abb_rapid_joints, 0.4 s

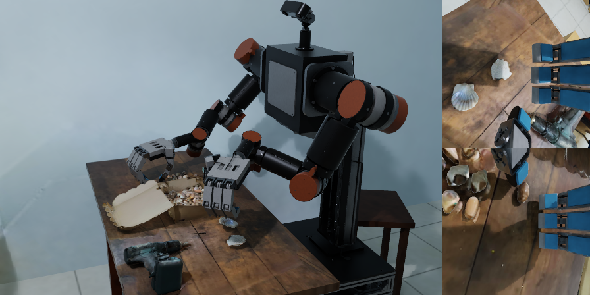R joints 132 -84 13 51 -67 -38 -61, 559 -206 22, 0 1 -100, -95 33 0, 33, tips -99 -65 137, -99 -110 135, -72 -125 130, -47 -142 128. L joints -112 -99 -44 83 -111 98 -74, 480 343 138, -9 -8 -99, 21 97 -10, 14, tips -99 73 131, -87 97 123, -60 110 119, -34 123 112. Camera 948 1675 859, -32 -88 -34, -94 34 0
T_ROB_R: MoveAbsJ [131.5,-83.8,13.5,51.1,-67.0,-37.9,-61.0], vmax, fine, tool0;
T_ROB_R: g_MoveTo 33.0;
T_ROB_R: Set_thumb [-99.2,-64.5,136.6];
T_ROB_R: Set_index [-98.7,-110.4,135.1];
T_ROB_R: Set_middle [-71.7,-124.9,130.4];
T_ROB_R: Set_ring [-46.6,-142.4,128.0];
T_ROB_L: MoveAbsJ [-112.1,-98.8,-44.4,82.9,-111.4,98.1,-74.3], vmax, fine, tool0;
T_ROB_L: g_MoveTo 14.4;
T_ROB_L: Set_thumb [-99.3,72.5,130.8];
T_ROB_L: Set_index [-87.5,96.5,122.8];
T_ROB_L: Set_middle [-60.5,109.7,119.2];
T_ROB_L: Set_ring [-34.3,123.5,112.3];

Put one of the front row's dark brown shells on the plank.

T_ROB_R: MoveAbsJ [125.0,-80.9,16.1,70.5,-61.0,-41.9,-80.2], vmax, fine, tool0;
T_ROB_R: g_MoveTo 36.3;
T_ROB_R: Set_index [-99.5,-111.6,135.7];
T_ROB_R: Set_middle [-72.4,-126.1,131.1];
T_ROB_R: Set_ring [-47.3,-143.6,128.6];
T_ROB_L: g_MoveTo 16.0;
T_ROB_L: Set_thumb [-98.6,72.8,130.6];
T_ROB_L: Set_index [-87.0,95.7,122.0];
T_ROB_L: Set_middle [-60.0,108.8,118.5];
T_ROB_L: Set_ring [-34.2,123.4,112.2];
